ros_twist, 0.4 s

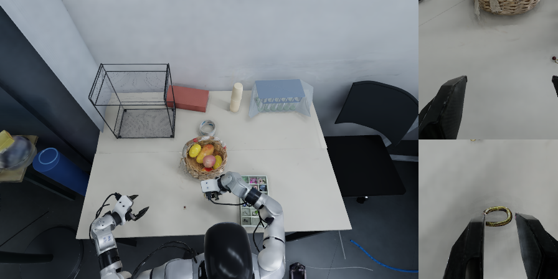R 291 40 61, -12 59 -80, 99 16 -3, 22. L 249 304 144, 61 -61 -50, -70 -71 1, 63. Camera 23 56 1056, 48 -3 -88, -4 -100 1

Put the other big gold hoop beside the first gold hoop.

right_twist: {linear: {x: 0.022, y: -0.114, z: 0.003}, angular: {x: -0.15, y: -0.03, z: 0.00}}
right_gripper: {position: 0.000}
left_twist: {linear: {x: 0.000, y: 0.000, z: 0.000}, angular: {x: 0.00, y: 0.00, z: 0.00}}
left_gripper: {position: 0.064}
